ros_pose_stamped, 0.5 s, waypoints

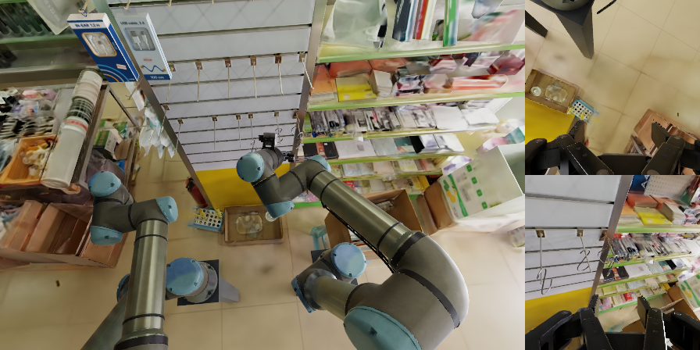R 392 -99 1446, 58 -41 -70, -34 -91 24, 53. L 222 479 1320, -1 15 -99, -40 91 14, 87. Camera -123 9 2245, 47 -3 -88, -9 -100 -2
right_pose: {position: {x: 0.3922, y: -0.0995, z: 1.4456}, orientation: {x: 0.915, y: -0.120, z: 0.342, w: 0.177}}
right_gripper: {position: 0.0531}
left_pose: {position: {x: 0.2221, y: 0.4787, z: 1.3197}, orientation: {x: -0.203, y: 0.976, z: 0.073, w: 0.008}}
left_gripper: {position: 0.0870}

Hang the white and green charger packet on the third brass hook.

right_pose: {position: {x: 0.4390, y: -0.2804, z: 1.2741}, orientation: {x: 0.891, y: -0.352, z: 0.191, w: 0.214}}
right_gripper: {position: 0.0532}
left_pose: {position: {x: 0.2221, y: 0.4787, z: 1.3199}, orientation: {x: -0.203, y: 0.976, z: 0.074, w: 0.008}}
left_gripper: {position: 0.0871}
